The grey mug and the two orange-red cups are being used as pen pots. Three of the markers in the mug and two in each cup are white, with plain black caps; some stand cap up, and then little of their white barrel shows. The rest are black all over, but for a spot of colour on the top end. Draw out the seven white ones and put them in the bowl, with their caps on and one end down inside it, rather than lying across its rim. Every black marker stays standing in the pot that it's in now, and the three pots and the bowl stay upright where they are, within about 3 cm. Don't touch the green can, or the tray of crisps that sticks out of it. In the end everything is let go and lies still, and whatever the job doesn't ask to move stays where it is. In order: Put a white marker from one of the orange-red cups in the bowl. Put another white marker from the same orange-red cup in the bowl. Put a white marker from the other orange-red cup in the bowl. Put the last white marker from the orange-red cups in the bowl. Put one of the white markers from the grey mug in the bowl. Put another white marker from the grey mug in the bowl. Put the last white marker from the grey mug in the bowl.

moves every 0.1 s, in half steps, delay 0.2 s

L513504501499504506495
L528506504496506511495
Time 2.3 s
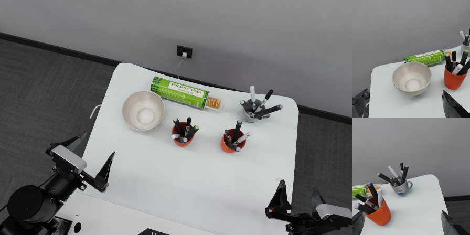C572 R574645258513519597596522483088 L450644281549519585585508449088

L553504509492518530480
L570498514491528545483
L579500514488538558475
L578506512485544566482
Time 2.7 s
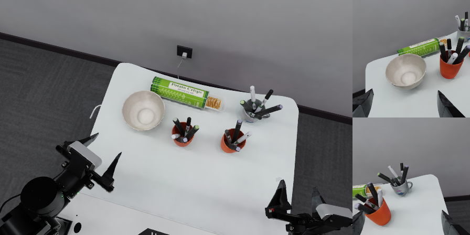C572 R574645258513519597596522483088 L456647282552534579579517441071

L573514507480548572474
L568524502477548574482
L567526500477548576488
L566526500475548577495
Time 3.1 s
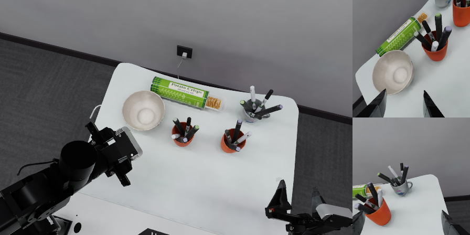C572 R574645258513519597596522483088 L471648285549565558547536420038

L566526502478542572500
L568526502481538565500
L551520499488524541500
L531514500494510520500
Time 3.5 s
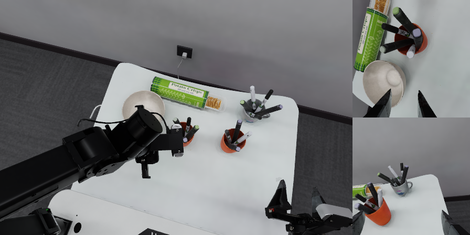C572 R574645258513519597596522483088 L487652287527590535504535406030

L510504500498502509500
hold
L496498499
L496498499
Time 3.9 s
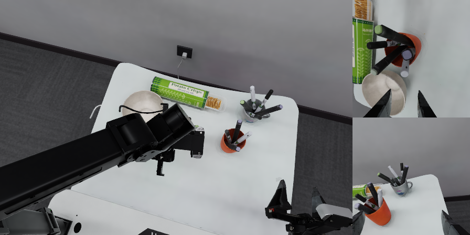C572 R574645258513519597596522483088 L494654287517594529492531405030

hold
hold
hold
hold
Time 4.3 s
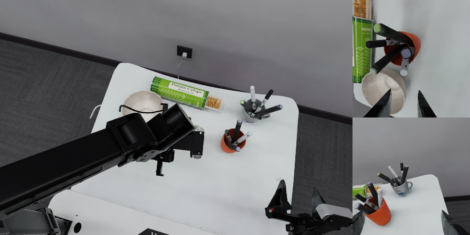C572 R574645258513519597596522483088 L493654287516594529492530405030

L505510505
L513520512
L518542519498500502500
L521556524498500502500
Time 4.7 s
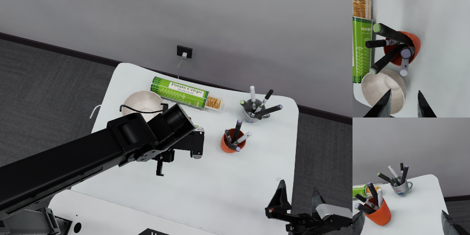C572 R574645258513519597596522483088 L494655287516595529492530405030

L517554521
L514544517
L511536512
L510536510
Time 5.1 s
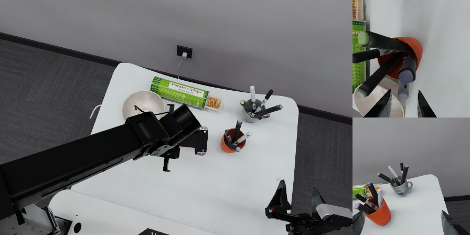C572 R574645258513519597596522483088 L496664290513595528491529405030

L507520505500500500477
L502506502500500498477
L500498498500500498489
L500498498500500498491
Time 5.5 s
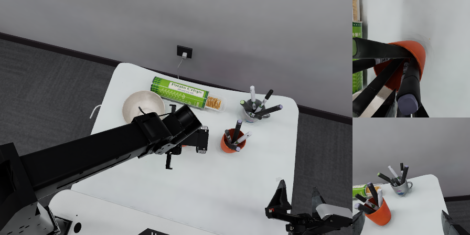C572 R574645258513519597596522483088 L498669293513595528492529405017

L500498498500500498491
L500498498500500498491
L499484494
L496470493
L492442483
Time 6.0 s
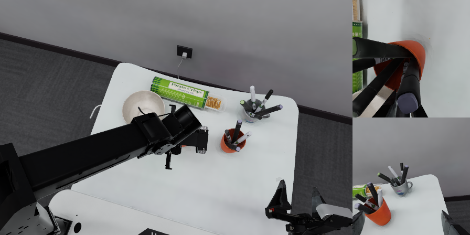C572 R574645258513519597596522483088 L497669293514595528492530405016

L491420477
L488408474
L484408473
L479404470
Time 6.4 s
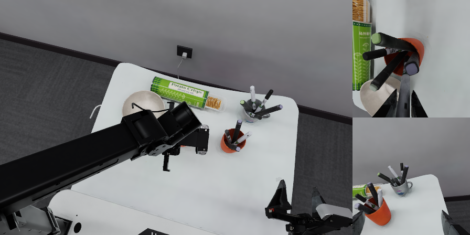C572 R574645258513519597596522483088 L497657290515595529492530405016

L479394468
L469396478501486496490
L458404486504472489490
L440442515508454480490
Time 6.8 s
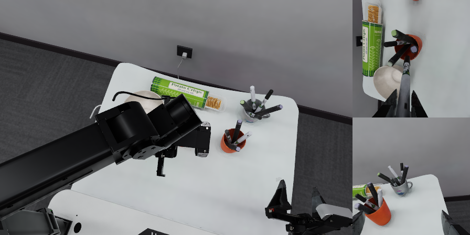C572 R574645258513519597596522483088 L494637285516594529493530405016

L429474540510444471490
L427514560514430462490
L436534567519424455490
L445552569521422453490
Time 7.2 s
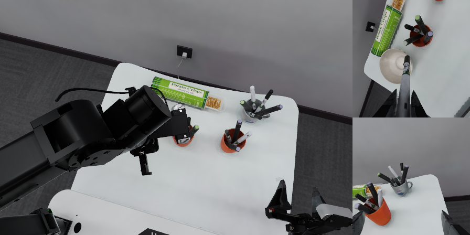C572 R574645258513519597596522483088 L482628287519590539524534409016

L451560570522422450490
L463570559521432457490
L472574549519442463490
L487554533513466475490
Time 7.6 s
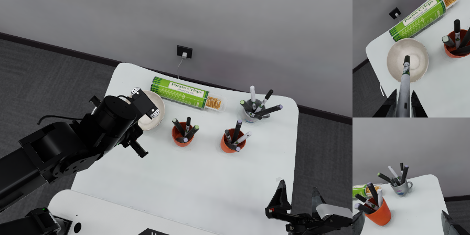C572 R574645258513519597596522483088 L470641297518580557571530436016

L495534524509482486490
L501512516507492492490
L500502510505496497490
L502498508
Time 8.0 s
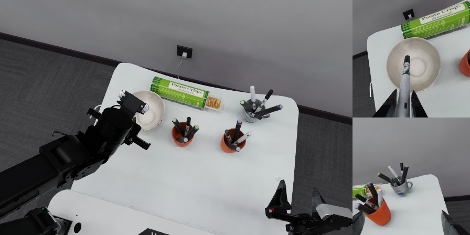C572 R574645258513519597596522483088 L467652302516574565585523453016

L499498506
L499498506
L499498504
hold
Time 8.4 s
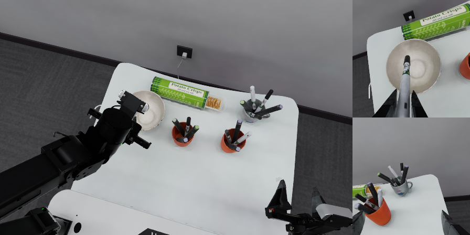C572 R574645258513519597596522483088 L467652302516573566586523454016

hold
hold
hold
hold
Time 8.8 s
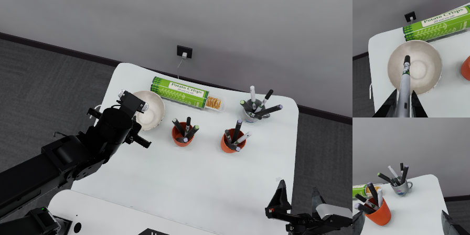C572 R574645258513519597596522483088 L467652303516573567586523455016

L503514503
L506526509
L508552510
L509568512
L508570509
L508558507
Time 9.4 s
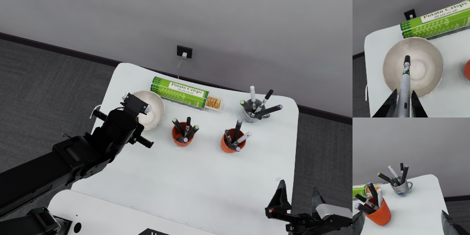C572 R574645258513519597596522483088 L467660304515573566586524455016

L508542507
L505532505
L505514503502502498514
L504502501500502498514
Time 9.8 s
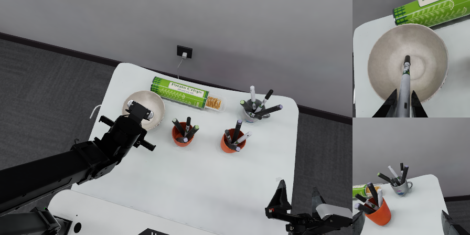C572 R574645258513519597596522483088 L468671304514573567586524455016

L504496501500502498511
L504496499
L504482491
L505466483
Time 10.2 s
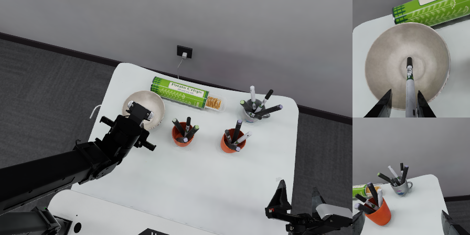C572 R574645258513519597596522483088 L468673305514573567587524456029

L519436482487518499500
L531414483474532501500
L565418490455556501500
L588440492441574502500
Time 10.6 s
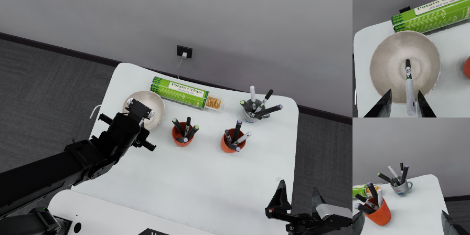C572 R574645258513519597596522483088 L469666303517573566586522453030

L600468491435582502495
L601482487437582501495
L601498485445570499500
L599508483453560498500
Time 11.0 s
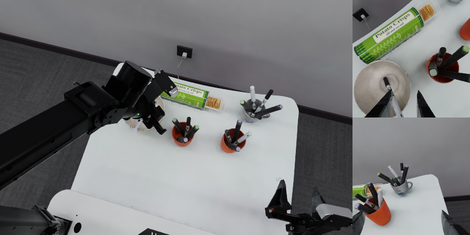C572 R574645258513519597596522483088 L488650308539589525557498418027

L569518479467538499500
L543522472480520500500
L520506479489508498500
L511496485495504497500
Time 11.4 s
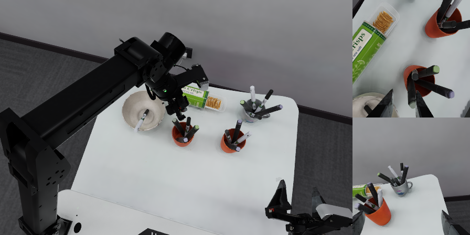C572 R574645258513519597596522483088 L504653309541591491531477408025

L503492487495504497500
L502492489495502497500
L502492489495502497500
L502492489495502497500
L502492491
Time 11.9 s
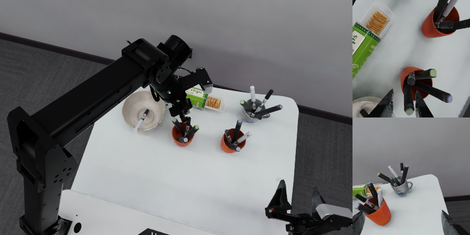C572 R574645258513519597596522483088 L506654308540591489529476407025

L503494495
L502496498
hold
hold
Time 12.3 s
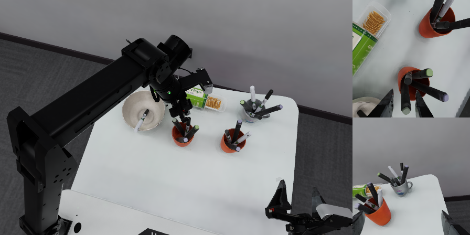C572 R574645258513519597596522483088 L506654307541590487528474408025

R495494513494496501492 L503508495
R489488527486490501492 L505520493502500498500
R476476550470474502476 L512540489503500497500
R465476569455462501480 L517554492505500497500
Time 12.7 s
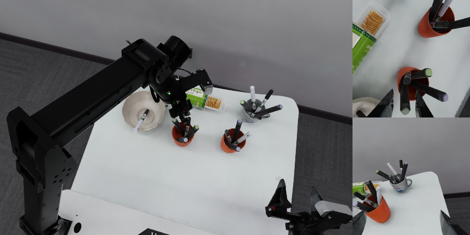C572 R574646259512525596596522483083 L506655306541590487528474408025

R460494574439450503470 L517550494505498497500
R459516568427444503479 L514540499
R459532560421440504478 L511532502
R458538554419440505487 L509532502
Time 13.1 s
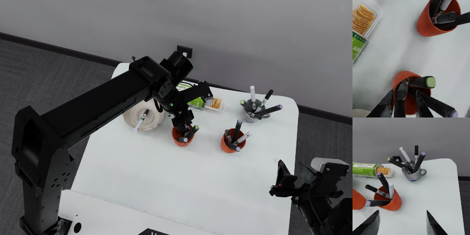C572 R568643273489555583598522499048 L508664303542590487526474407025

R456542552426444506493 L503522503502498502482
R454542551430448507500 L501514504501498504482
R463530537454464506500 L497508505501498504491
R470518523476480503500 L497506505501498504495
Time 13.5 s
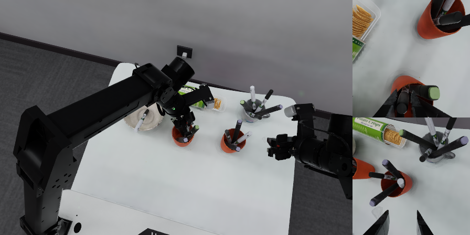C572 R562650288465585538593530520031 L510667303544589488526475407014

R483502506490492502500 L497508505501498504495
R489498498495496503500 L497508505501498504495
R496498491 L495494507
R496498493 L496480511
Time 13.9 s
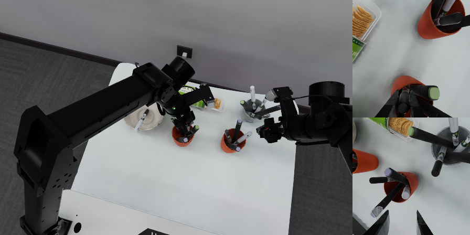C572 R557654294460589521590534526031 L510666303544589488526475407012

R496498493 L497448517
R496498493 L496426519
R497498495 L494414522
L494416518
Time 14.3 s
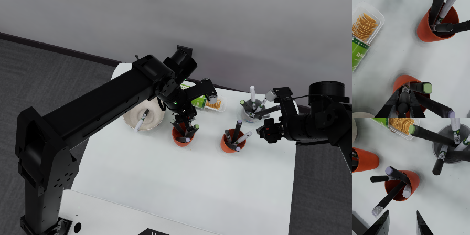C572 R557654293460589520590535526031 L511659305543590489527476407012

L492410512504494501490
L491400508510486500490
L481400508525470495490
L473400506539458490490
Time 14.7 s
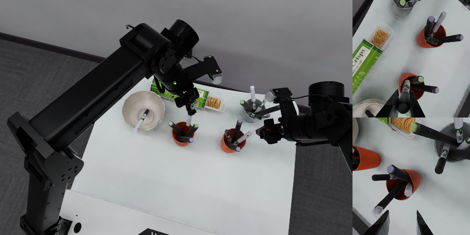C572 R557654293459589519590536526031 L510641310544589493529478407012

L459432509546452486490
L447466509546452484490
L439502509548448484490
L439512511553446481490
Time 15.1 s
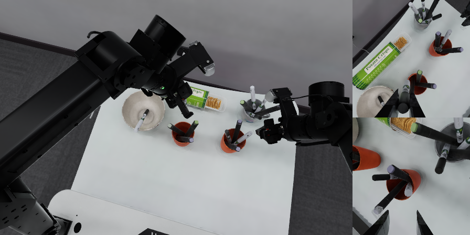C572 R557654293459589519590536526031 L505626308547586519546494411012

L440522509561442477490
L439528509564436476490
L443534510562438477490
L445536512558442475490
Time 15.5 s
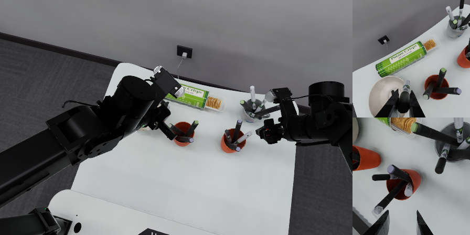C572 R557654293459589519590536526031 L490633305539568562574517435012

L453542510550450477490
L459546509544456478490
L473536508529472484490
L483520508518484488490
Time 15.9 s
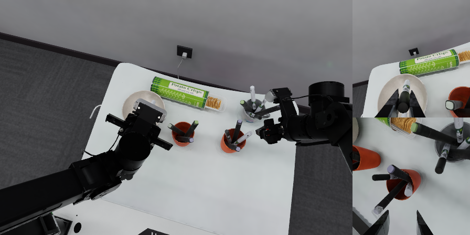C572 R557654293459589519590536526031 L480646304520541589591526467012

L493502506510492492490
L495498503505494495490
L495494503503494497490
L495496503503494497490
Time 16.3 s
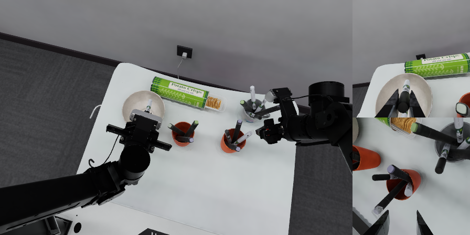C572 R557654293459589519590536526031 L478651304515532594594524476012

L495496503504494499490
L495496503
L496496501
L498498500
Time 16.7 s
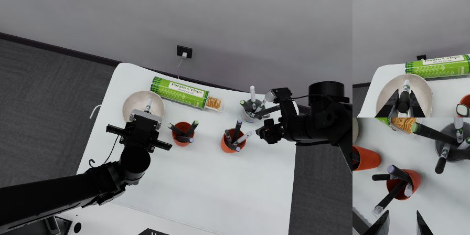C572 R557654293459589519590536526031 L478651305514531594595524478012

hold
hold
hold
R497512505 L501518496
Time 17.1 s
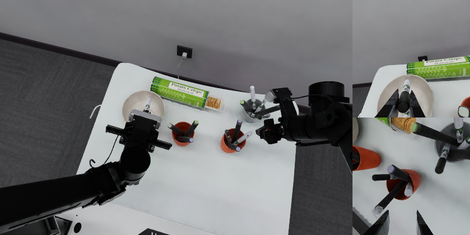C572 R557654293459589519590536526031 L478651305513530594595524479012

R491524508 L503536493
R484546510500500498500 L502562491
R477564507 L501576494
R481560506 L502564498
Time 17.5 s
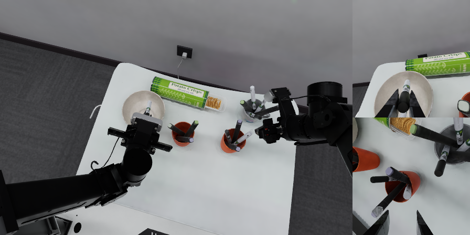C572 R556656294459589519589536527031 L478656304513531594595525479012

R487550505 L502540502
R489540506 L502514502503500493518
R489538504 L500502500501500496518
R497524503499502496477 L498496500500500498514
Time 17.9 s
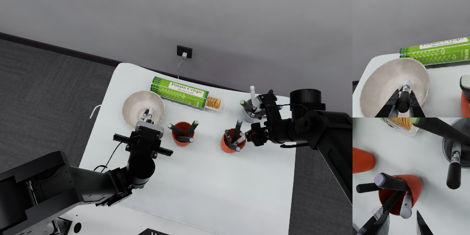C572 R552665294458589519589536527031 L478667303513530594595525479014

R500510500499502496477
R504504499500502498489 L498488492
R504502499500502498493 L501478485
R502502500500502498493 L490454471500506500500
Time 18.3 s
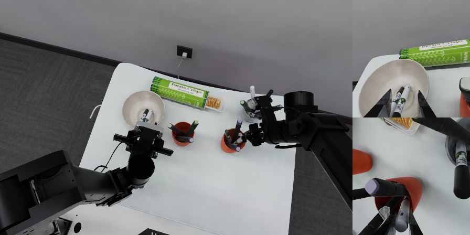C572 R551668294459589519590535527015 L478666303513529595595523480030

R502502500500502498493 L477438460500510498500
R507486503 L455432450501520494507
R511470506 L437438446502530491507
R519438510 L434452451502534491506
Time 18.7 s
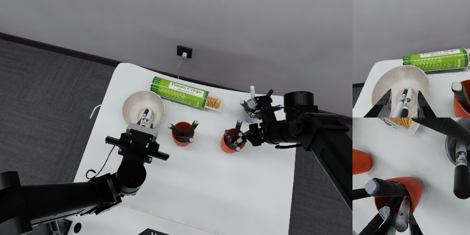C572 R551668294459589519590535527015 L475655298518527595595519476031

R525418511 L442462457502532491500
R527406511 L449480460501530496500
R526406509 L453492461498526500500
R520396506 L453504461497522503500
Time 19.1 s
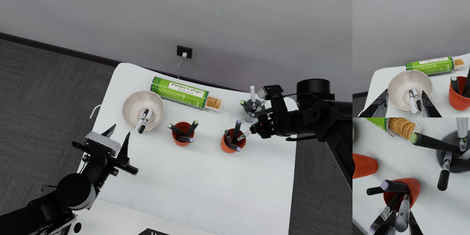C572 R555656298460589520590535526015 L462642289536520591592510461038

R512392499494498501490 L451514461495520503500
R493394497496498501490 L467532468493516506500
R479400498498500498490 L482542475491512508500
R431434504503502495490 L497532484493508506500
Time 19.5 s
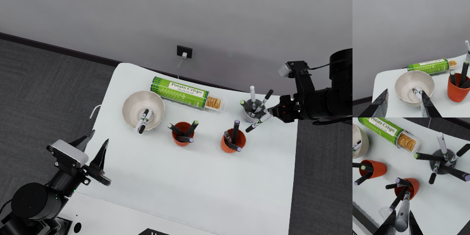C572 R559633301461589522591533527015 L451639284545515588588507453038

R394464510509504492490 L502516491497506503500
R365486518518508488490 L505508495498506502500
R365494527526512486490 L505506497
R365504531531514483490 L503506497
